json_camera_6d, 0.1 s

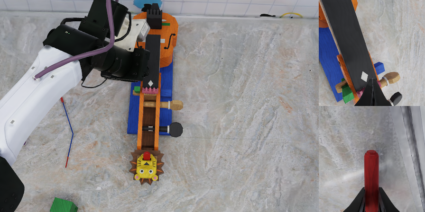R 488 105 863, -5 52 85, 92 35 -16, 14. L -31 -77 778, 52 12 85, 84 12 -53, 0. Camera 841, 2 -47 -88
{"right": {"position": [0.488, 0.105, 0.863], "rotation": [0.382, -0.779, 0.496, 0.923, 0.351, -0.160], "gripper": 0.014}, "left": {"position": [-0.031, -0.077, 0.778], "rotation": [0.161, -0.986, 0.037, 0.839, 0.117, -0.532], "gripper": 0.000}}

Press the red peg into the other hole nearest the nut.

{"right": {"position": [0.490, 0.095, 0.845], "rotation": [0.384, -0.795, 0.470, 0.923, 0.349, -0.164], "gripper": 0.000}, "left": {"position": [-0.031, -0.077, 0.778], "rotation": [0.161, -0.986, 0.038, 0.839, 0.117, -0.532], "gripper": 0.000}}
